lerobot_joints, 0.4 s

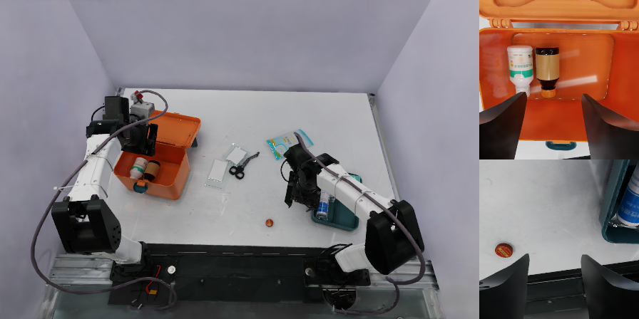R joints 29 82 56 -58 6 40, 200 -193 77, 14 -4 -99, -22 -98 1, 50. L joints 5 86 78 -51 9 14, 347 318 178, 52 -10 -85, -19 -98 0, 56. Camera -165 0 978, 51 1 -86, 2 -100 0
{"right_j1.pos": 28.5, "right_j2.pos": 82.1, "right_j3.pos": 56.2, "right_j4.pos": -58.1, "right_j5.pos": 5.9, "right_j6.pos": 40.1, "right_grip.pos": 58, "left_j1.pos": 5.3, "left_j2.pos": 86.2, "left_j3.pos": 77.8, "left_j4.pos": -51.1, "left_j5.pos": 9.0, "left_j6.pos": 13.8, "left_grip.pos": 65}

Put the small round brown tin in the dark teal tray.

{"right_j1.pos": 41.1, "right_j2.pos": 86.1, "right_j3.pos": 59.9, "right_j4.pos": -59.2, "right_j5.pos": 7.6, "right_j6.pos": 55.7, "right_grip.pos": 58, "left_j1.pos": 5.3, "left_j2.pos": 86.2, "left_j3.pos": 77.8, "left_j4.pos": -51.1, "left_j5.pos": 9.0, "left_j6.pos": 13.8, "left_grip.pos": 65}
